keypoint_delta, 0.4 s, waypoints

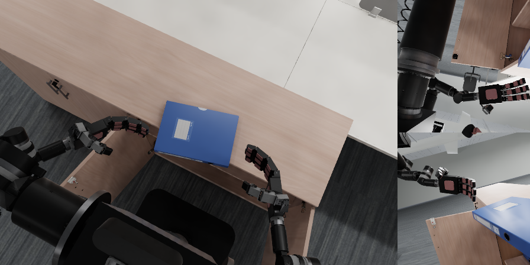R 164 1247 190, -37 -54 76, -30 84 45, 117, tips -37 84 168, 68 210 227, 65 238 202, 64 257 169. L -297 1260 302, 81 -58 -1, -58 -81 -5, 122, tips -34 -91 165, 69 -223 214, 65 -250 189, 61 -267 155. Camera 2343, 0 96 28, 100 0 0

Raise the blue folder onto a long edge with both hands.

R496504499505499500495496498t500501499i501500500m501500500r500500500 L500501497496498518500495507t500499499i500500500m500500500r500500500
